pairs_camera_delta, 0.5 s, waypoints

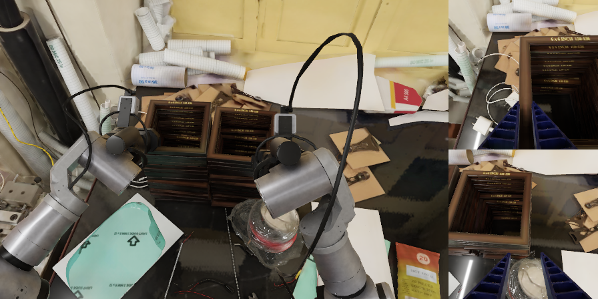R 124 23 793, 2 -16 99, 100 3 -2, 41. L -212 -44 909, 5 -28 96, 100 5 -4, 17. Camera 957, 0 -58 -81

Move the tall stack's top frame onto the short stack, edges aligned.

R: position x=+5 y=-15 z=+2 rotation rx=+0.2 ry=+1.8 rz=+2.4 grip=-1 | L: position x=+1 y=+2 z=+3 grip=-14
